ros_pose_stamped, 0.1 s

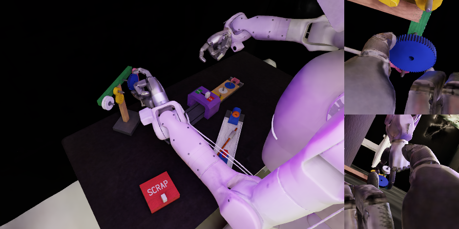R 515 -58 235, -57 71 -41, -82 -42 39, 47, tips -61 -66 200, -55 -119 199, -28 -77 100, -9 -79 93, 10 -87 83. L 593 279 235, 89 45 -9, 31 -45 84, 59, tips -57 63 199, -57 134 200, -23 75 103, -3 77 97, 16 85 87. Camera 59 525 703, 52 -42 -75, -63 -78 -1
right_pose: {position: {x: 0.5155, y: -0.0578, z: 0.2346}, orientation: {x: -0.657, y: 0.523, z: 0.528, w: 0.121}}
right_gripper: {position: 0.0470}
right_thumb: {thumb_x: -0.0605, thumb_y: -0.0656, thumb_z: 0.1995}
right_index: {index_x: -0.0549, index_y: -0.1194, index_z: 0.1988}
right_middle: {middle_x: -0.0277, middle_y: -0.0766, middle_z: 0.0997}
right_ring: {ring_x: -0.0089, ring_y: -0.0793, ring_z: 0.0933}
right_little: {little_x: 0.0096, little_y: -0.0867, little_z: 0.0829}
left_pose: {position: {x: 0.5925, y: 0.2792, z: 0.2350}, orientation: {x: 0.549, y: 0.494, z: 0.651, w: 0.176}}
left_gripper: {position: 0.0585}
left_thumb: {thumb_x: -0.0572, thumb_y: 0.0632, thumb_z: 0.1992}
left_index: {index_x: -0.0568, index_y: 0.1345, index_z: 0.2002}
left_middle: {middle_x: -0.0226, middle_y: 0.0753, middle_z: 0.1028}
left_ring: {ring_x: -0.0029, ring_y: 0.0773, ring_z: 0.0971}
left_little: {little_x: 0.0157, little_y: 0.0846, little_z: 0.0873}

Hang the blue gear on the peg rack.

right_pose: {position: {x: 0.5153, y: -0.0576, z: 0.2347}, orientation: {x: -0.657, y: 0.523, z: 0.529, w: 0.121}}
right_gripper: {position: 0.0500}
right_thumb: {thumb_x: -0.0605, thumb_y: -0.0657, thumb_z: 0.1995}
right_index: {index_x: -0.0548, index_y: -0.1192, index_z: 0.1987}
right_little: {little_x: 0.0095, little_y: -0.0869, little_z: 0.0828}
left_pose: {position: {x: 0.5959, y: 0.2817, z: 0.2351}, orientation: {x: 0.547, y: 0.494, z: 0.652, w: 0.175}}
left_gripper: {position: 0.0167}
left_thumb: {thumb_x: -0.0575, thumb_y: 0.0626, thumb_z: 0.1993}
left_index: {index_x: -0.0569, index_y: 0.1345, index_z: 0.2002}
left_little: {little_x: 0.0156, little_y: 0.0848, little_z: 0.0872}
